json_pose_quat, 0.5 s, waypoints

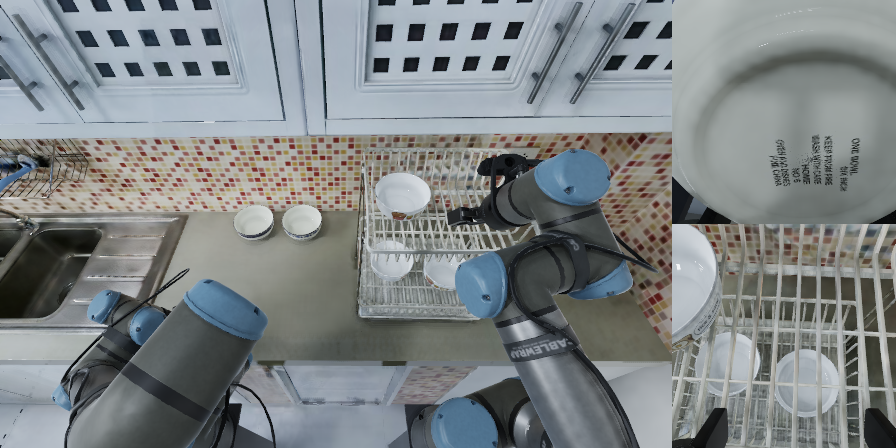R 374 -355 427, 49 2 -87, 3 -100 -1, 88. L 255 373 35, 10 -36 -93, 97 26 1, 88. Camera -80 -60 983, 63 2 -78, 1 -100 -2
{"right": {"position": [0.374, -0.355, 0.427], "rotation": [0.007, -0.967, -0.016, -0.253], "gripper": 0.088}, "left": {"position": [0.255, 0.373, 0.035], "rotation": [0.154, 0.597, 0.779, -0.115], "gripper": 0.088}}

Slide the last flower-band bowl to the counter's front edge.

{"left": {"position": [0.247, 0.407, 0.035], "rotation": [0.154, 0.594, 0.781, -0.113], "gripper": 0.087}}
